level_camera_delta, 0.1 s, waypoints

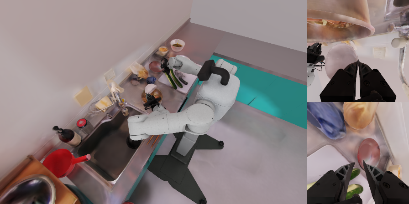R 86 905 1039, -38 78 50, -16 -58 80, 30. L -58 827 663, -50 4 87, -86 -10 -49, 3. Camera 993, 0 82 58, 100 1 0

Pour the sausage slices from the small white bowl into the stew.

R500500500500500498501 L527480501470499466497
